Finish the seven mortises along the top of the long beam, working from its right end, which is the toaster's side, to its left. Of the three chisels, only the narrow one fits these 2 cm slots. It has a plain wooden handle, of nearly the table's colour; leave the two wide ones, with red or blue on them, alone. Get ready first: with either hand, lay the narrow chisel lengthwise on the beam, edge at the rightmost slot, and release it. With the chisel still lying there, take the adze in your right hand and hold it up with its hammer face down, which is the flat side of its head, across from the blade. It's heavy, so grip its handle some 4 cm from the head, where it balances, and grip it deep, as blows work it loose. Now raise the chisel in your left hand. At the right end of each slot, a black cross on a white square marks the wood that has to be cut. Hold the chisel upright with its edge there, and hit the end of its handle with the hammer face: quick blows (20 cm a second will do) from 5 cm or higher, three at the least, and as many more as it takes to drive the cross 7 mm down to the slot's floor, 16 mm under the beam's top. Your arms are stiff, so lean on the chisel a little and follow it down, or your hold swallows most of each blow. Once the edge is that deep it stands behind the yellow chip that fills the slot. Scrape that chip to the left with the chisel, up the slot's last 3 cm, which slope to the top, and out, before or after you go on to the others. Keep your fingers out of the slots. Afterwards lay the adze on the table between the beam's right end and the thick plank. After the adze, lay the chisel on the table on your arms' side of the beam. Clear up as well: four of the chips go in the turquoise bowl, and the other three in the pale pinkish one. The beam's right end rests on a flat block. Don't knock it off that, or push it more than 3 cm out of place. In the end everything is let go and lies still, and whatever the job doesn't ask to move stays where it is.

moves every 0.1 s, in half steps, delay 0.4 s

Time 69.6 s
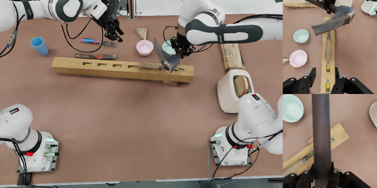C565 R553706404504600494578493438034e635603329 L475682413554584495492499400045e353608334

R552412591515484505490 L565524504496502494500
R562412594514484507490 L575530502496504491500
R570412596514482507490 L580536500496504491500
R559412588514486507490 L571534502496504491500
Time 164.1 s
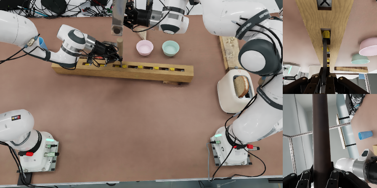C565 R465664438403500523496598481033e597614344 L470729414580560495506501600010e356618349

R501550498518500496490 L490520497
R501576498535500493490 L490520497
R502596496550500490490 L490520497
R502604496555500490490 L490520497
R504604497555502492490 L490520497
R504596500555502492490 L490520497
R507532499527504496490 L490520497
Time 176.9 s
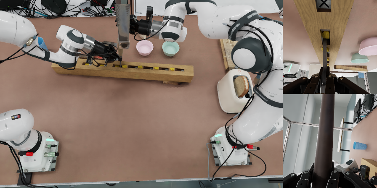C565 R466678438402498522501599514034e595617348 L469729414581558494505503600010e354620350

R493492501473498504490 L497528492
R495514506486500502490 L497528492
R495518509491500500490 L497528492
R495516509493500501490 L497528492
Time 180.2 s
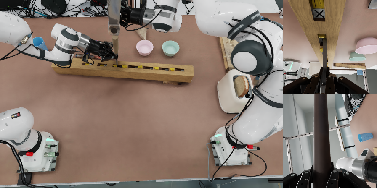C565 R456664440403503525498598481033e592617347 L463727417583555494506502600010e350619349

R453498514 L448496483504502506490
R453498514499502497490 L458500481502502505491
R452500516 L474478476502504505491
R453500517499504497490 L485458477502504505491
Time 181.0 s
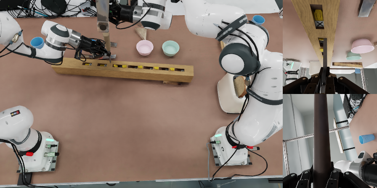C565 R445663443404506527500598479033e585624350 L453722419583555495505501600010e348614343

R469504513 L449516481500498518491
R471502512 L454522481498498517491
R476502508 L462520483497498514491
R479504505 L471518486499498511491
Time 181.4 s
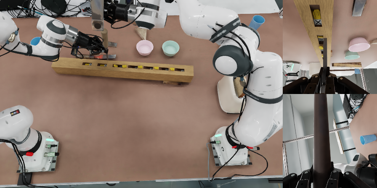C565 R440662445404506528500598479033e581628351 L449718420581559497506497600010e350611338

R485504504 L480518486498498508491
R487506504 L485522486498498508491
R487504503 L487524487498498508491
R487504503 L488526487497498505491
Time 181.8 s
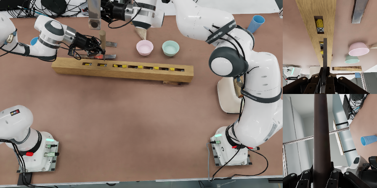C565 R437662446405506530500598478033e579631352 L445720419578562497506498600010e351609336

R487506500 L492526489
R487506500 L493522492
R489506499 L495518493
R489506499 L494514495
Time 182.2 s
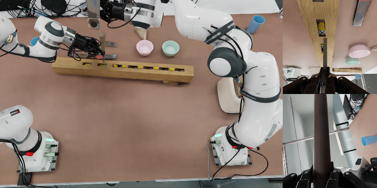C565 R436662446405506530500598478033e578632352 L444722418578563497505498600010e350609336

R491506500 L494512495
R491506500 L494512495
R491506500 L494512495
R494504499 L496510496
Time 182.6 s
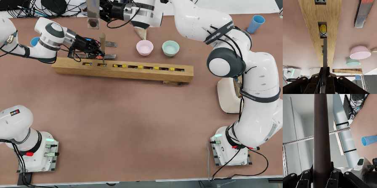C565 R436662446405506530500598478033e577632352 L444723418577563497505499600010e350610336

R497502501 L496506496
hold
hold
L498496499
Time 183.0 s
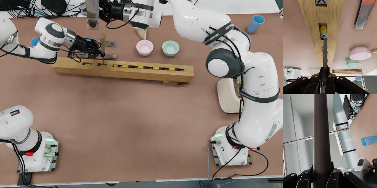C565 R435662446405507530500598479033e577633352 L444724418577564497505500600010e351610336

L498496499
L498496499
L498496499
L498496499
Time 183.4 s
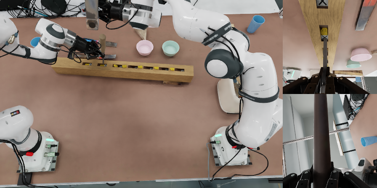C565 R434663446405507530501598479033e576633352 L443725417577564496505500600010e351610337

hold
hold
hold
hold
hold
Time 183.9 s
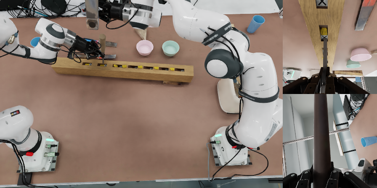C565 R435663447405507530500598479033e576633352 L443725417576565497505499600010e351610336

hold
hold
L502482501
L500466500
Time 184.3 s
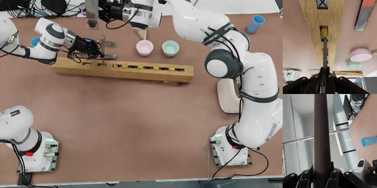C565 R435663447405507530500598479033e576633352 L443725417576565497505499600010e352609336

L519458498501502498491
L537454498500502496491
L564462497500500491491
L589472498499500488491
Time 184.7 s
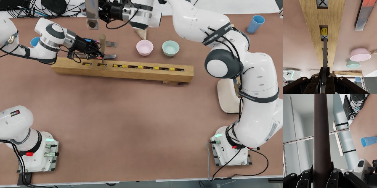C565 R435663447405507530500598479033e576633352 L443724417576565497505499600010e352609335

L597482500500500487491
L593488507500498487491
L583494513498498486491
L568504516498498486491
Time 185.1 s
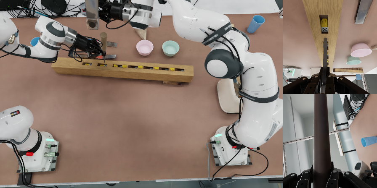C565 R435663447405507530500598479033e576633352 L448719416577564497506498600010e354608333

L555512519496498485491
L546514519498498486491
L540512518497498487491
L535512520496498489491
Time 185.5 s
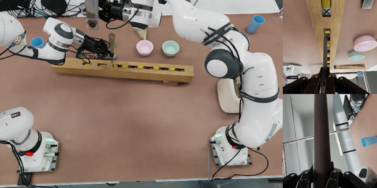C565 R435663447405507530500598479033e576633352 L459718413579562497506497600010e357608334

L531512518496498489491
L527512518498498490491
L525514517497498492491
L523514516497498492491
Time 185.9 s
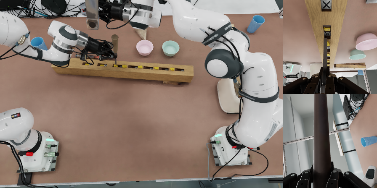C565 R435663447405507530500598479033e576633352 L463720413580560497506497600010e356611339

L522508518497498492491
L520504519499498493491
L519502521499498493491
L517500520499498493491
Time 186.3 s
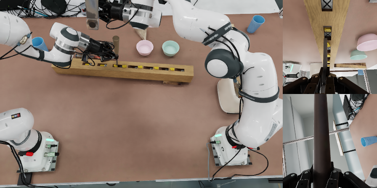C565 R435663447405507530500598479033e576633352 L465723413581559497506498600010e355613341

L517500520499498493491
L517500520499498493491
L516500517498498495491
L512502511
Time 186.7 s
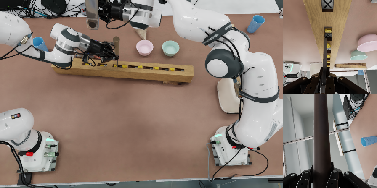C565 R435663447405507530500598479033e576633352 L465724412581558496506498600010e355614343

L509502505
hold
hold
L497496496
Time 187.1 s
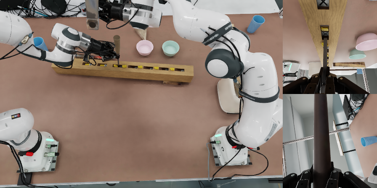C565 R435663446405507530501598479033e576633352 L466723415582557497505498600010e354615344

L496496496
L496498496
L493498496
L493500496
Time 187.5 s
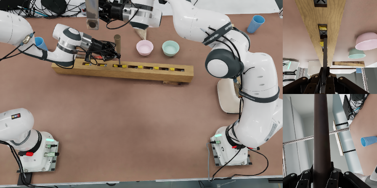C565 R435663446405507530501598479033e576633352 L468724415583555497504499600010e354617346

L493500496
L493500496
L493500496
L493500496
L494500495
L494502495
L496502494
L498502495
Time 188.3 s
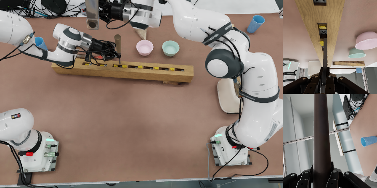C565 R435663446405507530501598479033e576633352 L468723416583555497504499600010e354616346

L500500496
hold
hold
hold
